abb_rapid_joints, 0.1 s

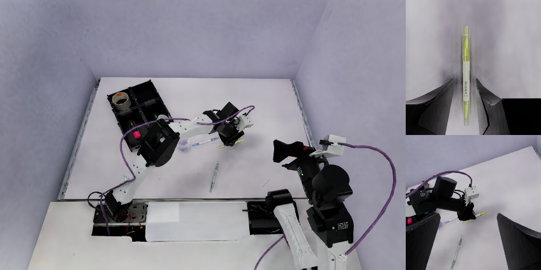R joints 9 11 55 -49 6 23, 136 -286 336, 100 4 -9, 1 -93 -38, 82. L joints -53 139 111 -29 16 13, 320 -166 23, 11 -59 -80, -94 -31 10, 30. Camera -183 2 942, 51 -3 -86, -2 -100 2
T_ROB_R: MoveAbsJ [9.1,11.3,54.6,-48.7,5.9,23.1], vmax, fine, tool0;
T_ROB_R: g_MoveTo 82.2;
T_ROB_L: MoveAbsJ [-52.8,138.8,111.5,-29.1,15.9,13.4], vmax, fine, tool0;
T_ROB_L: g_MoveTo 29.7;

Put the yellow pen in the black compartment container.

T_ROB_L: MoveAbsJ [-52.8,138.8,111.8,-29.9,16.0,13.2], vmax, fine, tool0;
T_ROB_L: g_MoveTo 28.8;
